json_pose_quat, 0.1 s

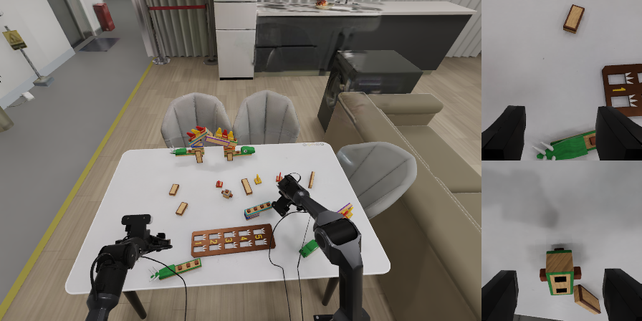R 455 -245 81, 26 -34 -90, 83 56 2, 62. L 252 300 210, 56 2 -83, -2 -100 -3, 51. Camera -68 23 907, 69 -3 -72, -5 -100 0
{"right": {"position": [0.455, -0.245, 0.081], "rotation": [0.201, 0.459, 0.860, -0.093], "gripper": 0.062}, "left": {"position": [0.252, 0.300, 0.210], "rotation": [0.013, -0.955, 0.015, -0.295], "gripper": 0.051}}

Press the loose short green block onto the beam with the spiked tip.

{"right": {"position": [0.467, -0.260, 0.070], "rotation": [0.232, 0.429, 0.865, -0.114], "gripper": 0.061}, "left": {"position": [0.269, 0.301, 0.237], "rotation": [0.017, -0.934, 0.002, -0.357]}}
